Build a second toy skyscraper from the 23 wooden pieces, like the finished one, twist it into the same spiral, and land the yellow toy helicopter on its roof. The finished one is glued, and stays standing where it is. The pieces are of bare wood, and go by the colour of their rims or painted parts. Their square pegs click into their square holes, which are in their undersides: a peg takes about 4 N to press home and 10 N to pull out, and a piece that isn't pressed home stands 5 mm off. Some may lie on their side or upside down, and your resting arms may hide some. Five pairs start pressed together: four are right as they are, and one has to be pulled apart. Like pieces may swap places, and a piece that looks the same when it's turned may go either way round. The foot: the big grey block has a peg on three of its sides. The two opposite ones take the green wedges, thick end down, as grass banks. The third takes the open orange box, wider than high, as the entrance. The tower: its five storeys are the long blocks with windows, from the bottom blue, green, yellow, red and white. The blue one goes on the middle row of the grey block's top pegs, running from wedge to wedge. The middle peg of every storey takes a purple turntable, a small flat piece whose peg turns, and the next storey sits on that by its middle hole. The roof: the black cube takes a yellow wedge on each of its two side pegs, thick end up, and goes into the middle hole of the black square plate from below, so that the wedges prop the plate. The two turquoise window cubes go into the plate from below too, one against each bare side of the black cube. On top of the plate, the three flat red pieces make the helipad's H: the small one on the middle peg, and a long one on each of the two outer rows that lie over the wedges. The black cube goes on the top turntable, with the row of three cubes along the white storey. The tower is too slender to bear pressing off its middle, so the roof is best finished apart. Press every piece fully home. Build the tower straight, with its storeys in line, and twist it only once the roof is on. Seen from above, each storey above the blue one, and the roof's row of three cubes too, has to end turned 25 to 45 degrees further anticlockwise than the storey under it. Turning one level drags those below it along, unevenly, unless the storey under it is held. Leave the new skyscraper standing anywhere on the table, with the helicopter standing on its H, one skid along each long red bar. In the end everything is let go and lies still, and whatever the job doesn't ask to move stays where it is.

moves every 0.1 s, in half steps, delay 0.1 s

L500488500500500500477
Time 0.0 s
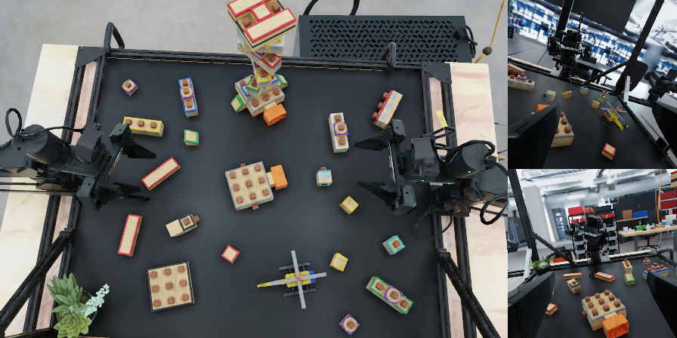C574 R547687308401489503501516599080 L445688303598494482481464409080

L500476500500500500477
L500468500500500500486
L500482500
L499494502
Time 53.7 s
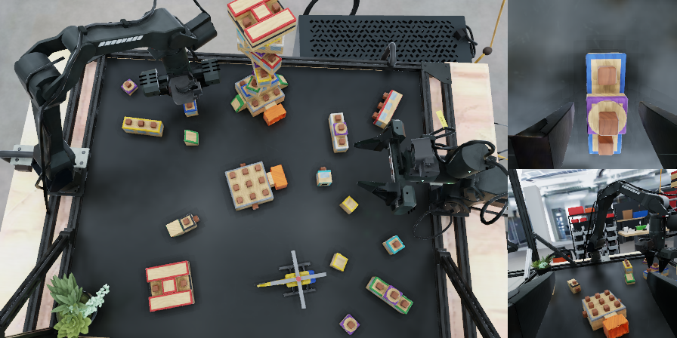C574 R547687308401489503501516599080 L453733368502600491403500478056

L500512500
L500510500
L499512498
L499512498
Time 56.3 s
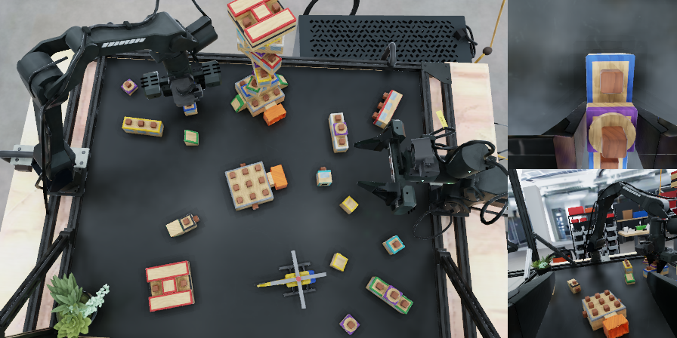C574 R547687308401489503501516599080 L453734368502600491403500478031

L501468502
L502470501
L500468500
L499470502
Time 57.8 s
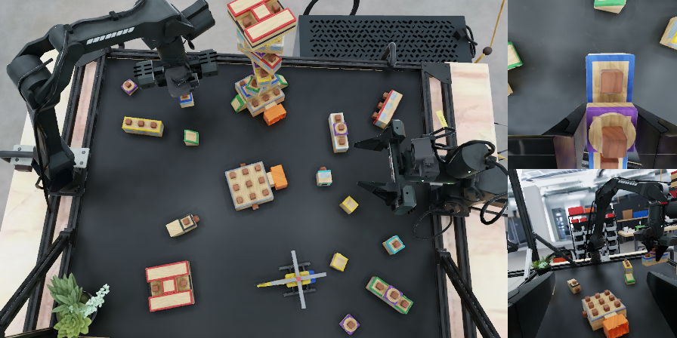C574 R547687308401489503501516599080 L453721366502600491402500478031

L468448384499494502490
L453450372499494502490
L439458377499494502490
L433472392499494502490
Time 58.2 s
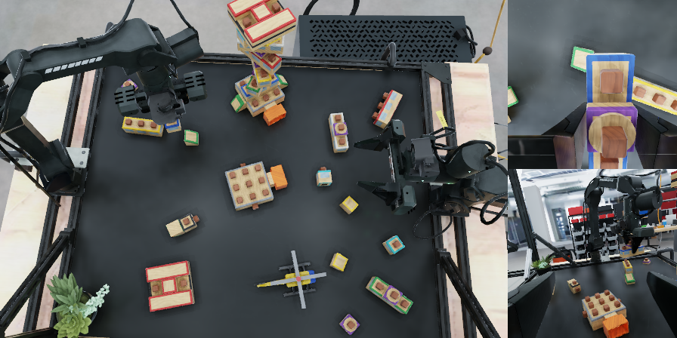C574 R547687308401489503501516599080 L446711343502600491403500475031

L441482416
L461492451
L482498481
L495500497
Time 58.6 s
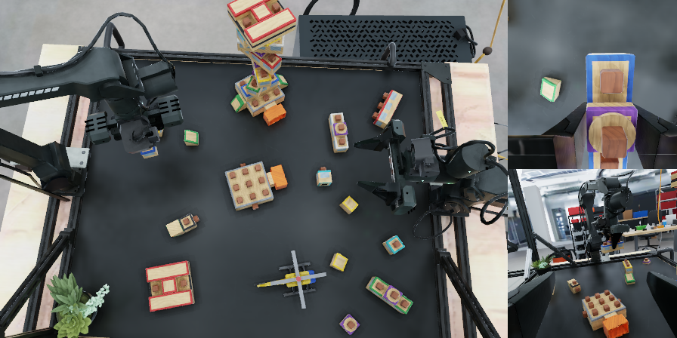C574 R547687308401489503501516599080 L436707329501600491404499473031

hold
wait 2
L508500500
L531496500
L562494500501498498490
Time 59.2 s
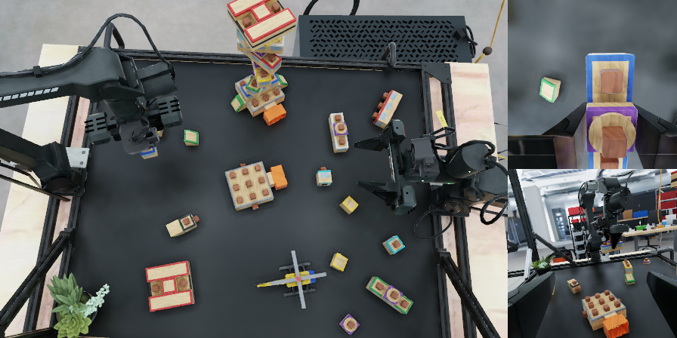C574 R547687308401489503501516599080 L437707329501600492404499473031

L592496495
L614504484
L631512474
L638524462498498499490
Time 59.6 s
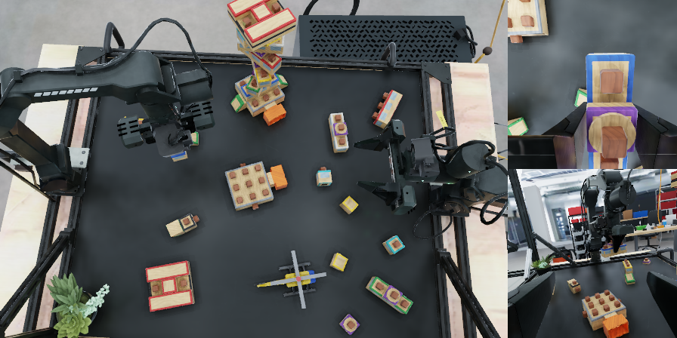C574 R547687308401489503501516599080 L456708327502600492404500472031

L637536451
L627546440
L610550434
L588550440499498498490
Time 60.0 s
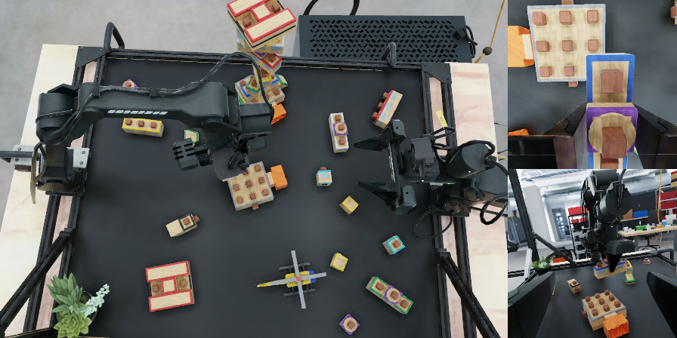C574 R547687308401489503501516599080 L482716316502600492404499471031

L565542451
L539528469
L516510488
hold
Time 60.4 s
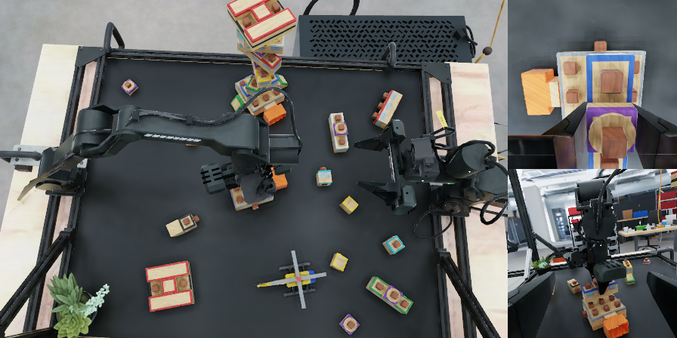C574 R547687308401489503501516599080 L493723308502600491404500471031

hold
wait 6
L500504500
L502508501
L502510501
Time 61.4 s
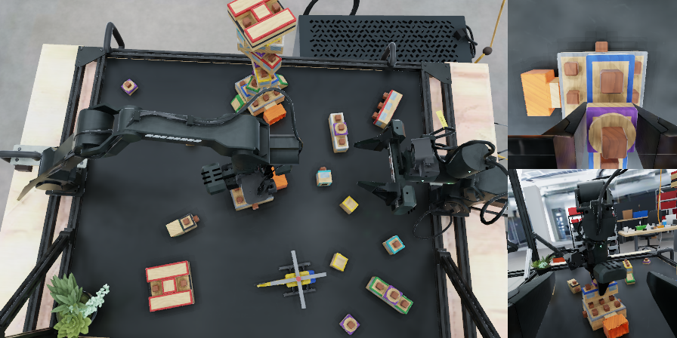C574 R547687308401489503501516599080 L494724308503600491405500470031

L502510501
L502512501
L500510500
L498508499
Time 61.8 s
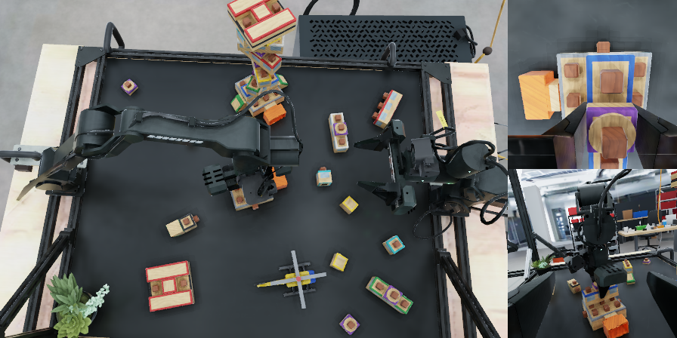C574 R547687308401489503501516599080 L494726308503600491405500470031

L500504500
L500506500
hold
L500506500
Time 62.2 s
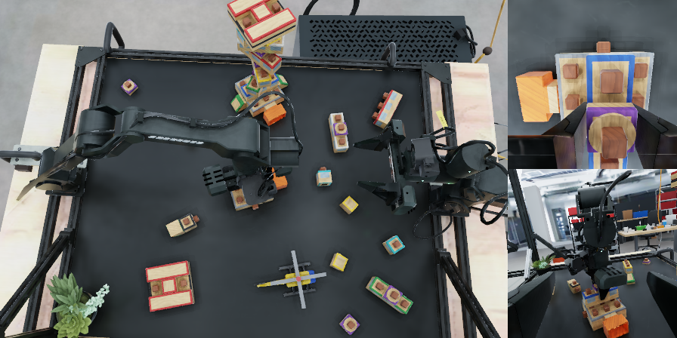C574 R547687308401489503501516599080 L494727308503600491405500470031

L499508502
L501508498
L500508500
L500506500
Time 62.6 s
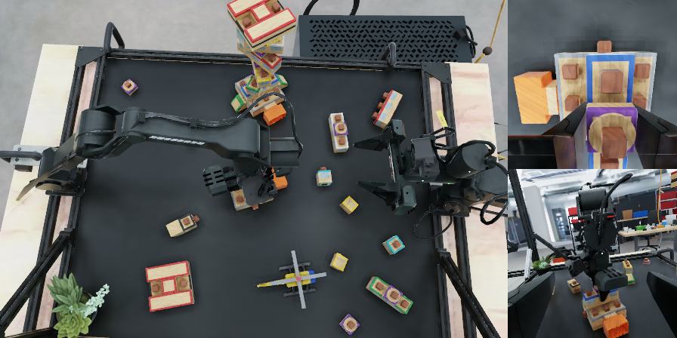C574 R547687308401489503501516599080 L494728308503600491405500470031

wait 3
L500506500
L500510500
L501510498
L498514499
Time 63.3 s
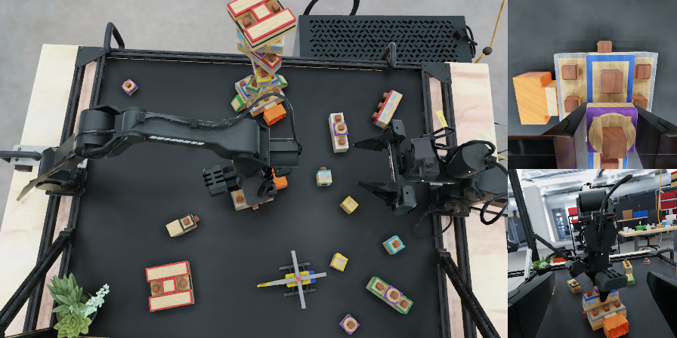C574 R547687308401489503501516599080 L494728308503600491405501470031

L498516499
L500516500
L498516499
L496514499
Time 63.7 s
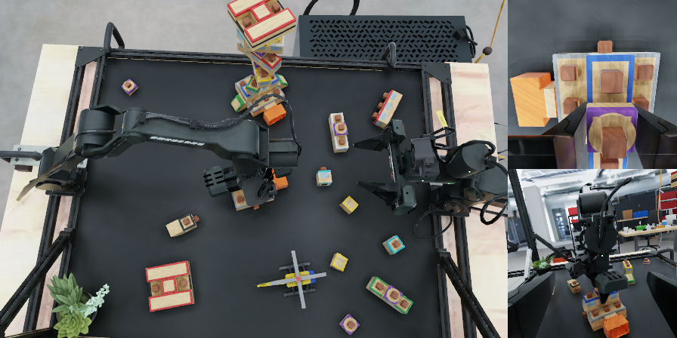C574 R547687308401489503501516599080 L494730308504600491405501470031

L496510499
L496500499
L496492499
L498496499
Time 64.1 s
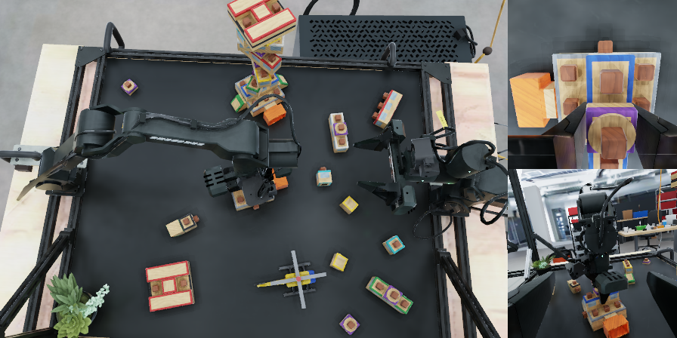C574 R547687308401489503501516599080 L494730308504600491405501470031

hold
hold
hold
L501498498500500500514
L499500498500500500507
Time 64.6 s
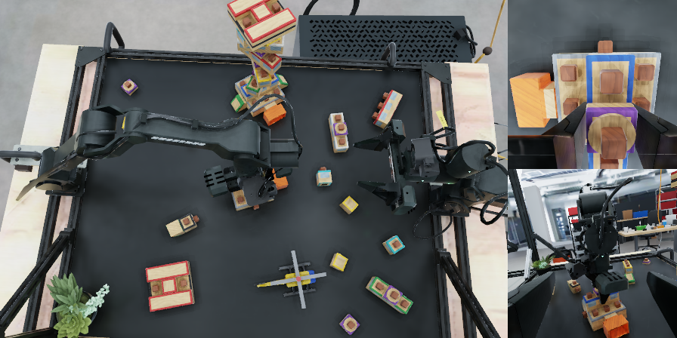C574 R547687308401489503501516599080 L494730308503600491405500470031

L500500500500500500506
hold
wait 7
L500488500
L498476499
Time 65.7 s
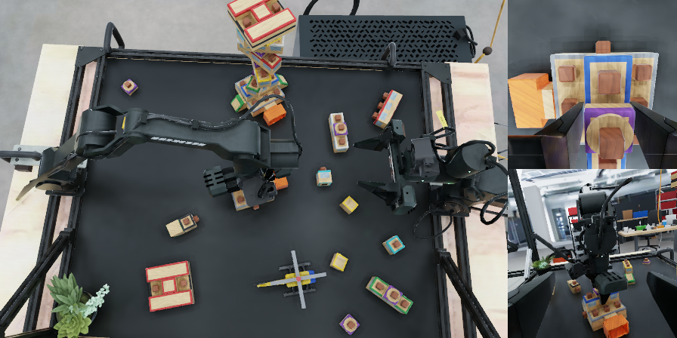C574 R547687308401489503501516599080 L494729308503600491405500470039

L500468500
L500468500
L498470499
L498470499
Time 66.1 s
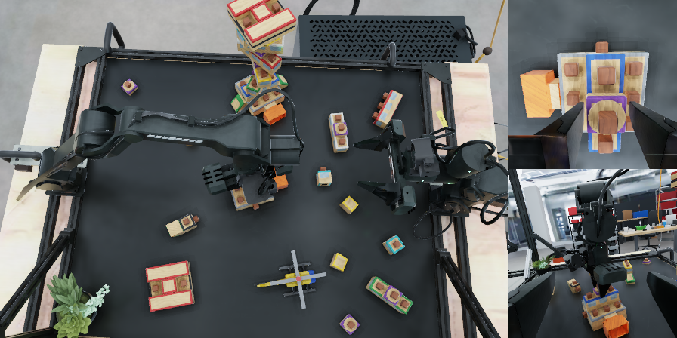C574 R547687308401489503501516599080 L494724308503600491405500470039

L498472499
L498472499
L500482500
L500492500
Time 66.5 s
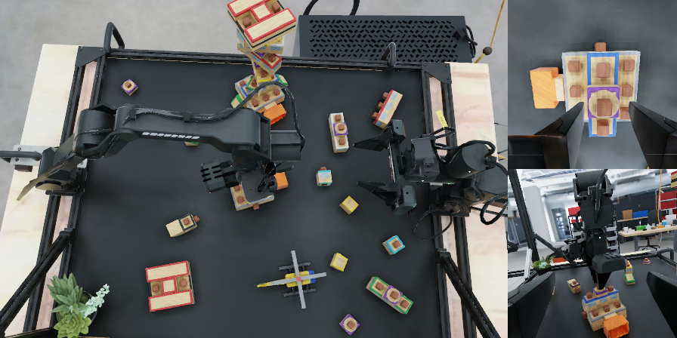C574 R547687308401489503501516599080 L494718308503600491405500470039

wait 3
L500498500
L498492499501496498500
L494480500500492494500
L488466499501488490500
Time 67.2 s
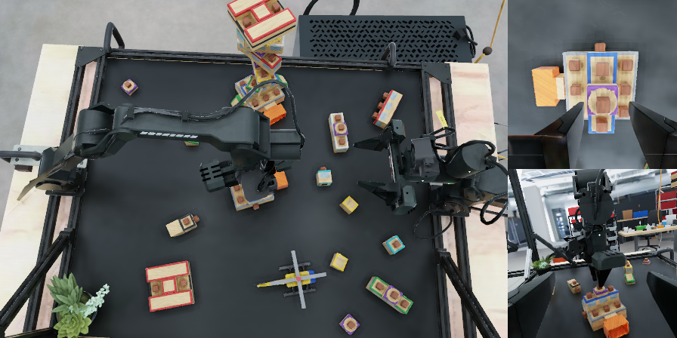C574 R547687308401489503501516599080 L494716308504600491405501469039

L484456500500484485500
L478450498498482483500
L471446501497478481500
L465440501497476479500
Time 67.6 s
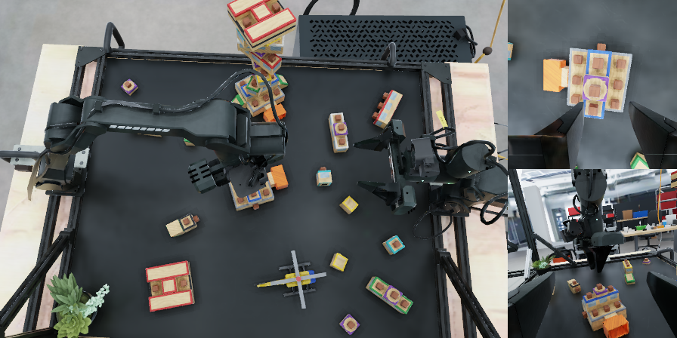C574 R547687308401489503501516599080 L490707308515599492410510458039

L459440500495474478500
L452440500492472475500
L446442500491470473500
L440446501489470470500
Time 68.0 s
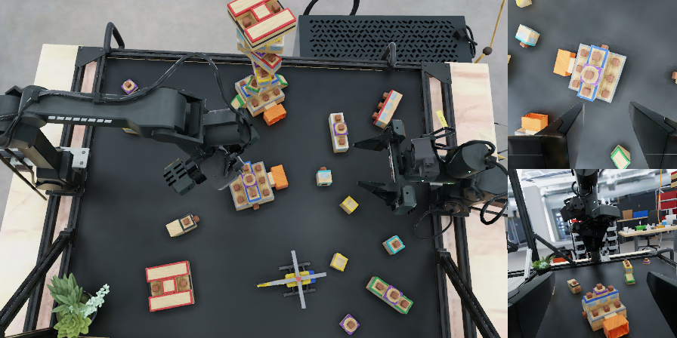C574 R547687308401489503501516599080 L482695308533594493422523442039

L436452500487470470500
L432462501485470469500
L432470501481470470500
L432478501479470470500
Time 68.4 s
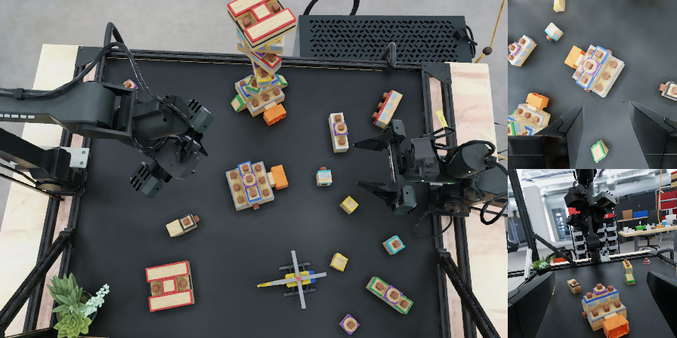C574 R547687308401489503501516599080 L469686308553584494442531425039

L434484501479472470500
L435494502477474469500
L440502501475476469500
L446510500475476471500
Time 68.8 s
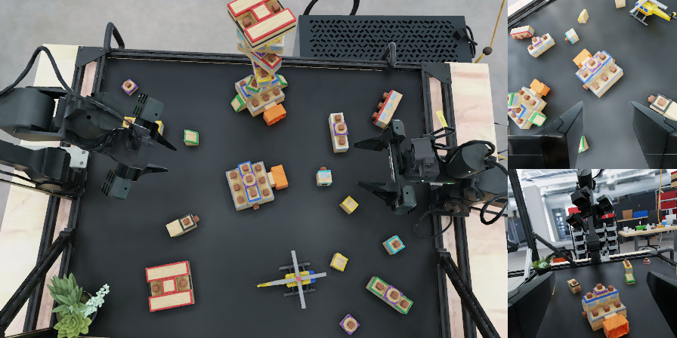C574 R547687308401489503501516599080 L456683308571570494465528411039

L452512500475478471500
L460518502476482473500
L467520502475484475500
L473522501477486477500
